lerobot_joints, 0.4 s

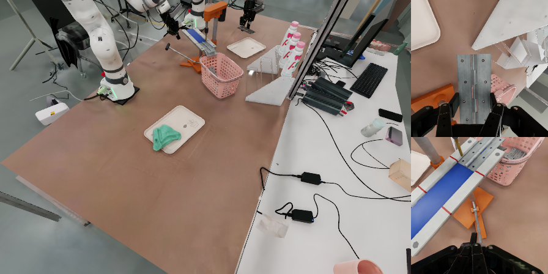R joints 46 -12 34 -147 -33 145 102, 149 -63 208, 45 13 -89, 10 -99 -9, 0. L joints -10 2 -11 -134 -71 142 -13, 520 237 242, 20 -69 -69, 70 -40 60, 56. Camera 845 -1154 858, -22 54 -81, 90 44 5
{"right_j1.pos": 46.4, "right_j2.pos": -11.8, "right_j3.pos": 33.5, "right_j4.pos": -147.3, "right_j5.pos": -32.9, "right_j6.pos": 145.2, "right_j7.pos": 102.0, "right_grip.pos": 0, "left_j1.pos": -9.9, "left_j2.pos": 1.6, "left_j3.pos": -10.6, "left_j4.pos": -134.0, "left_j5.pos": -71.3, "left_j6.pos": 142.3, "left_j7.pos": -13.0, "left_grip.pos": 63}

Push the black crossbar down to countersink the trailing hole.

{"right_j1.pos": 51.9, "right_j2.pos": -12.9, "right_j3.pos": 32.7, "right_j4.pos": -150.0, "right_j5.pos": -17.8, "right_j6.pos": 145.0, "right_j7.pos": 100.9, "right_grip.pos": 0, "left_j1.pos": -8.3, "left_j2.pos": 2.2, "left_j3.pos": -10.1, "left_j4.pos": -132.6, "left_j5.pos": -86.5, "left_j6.pos": 129.6, "left_j7.pos": 5.8, "left_grip.pos": 18}
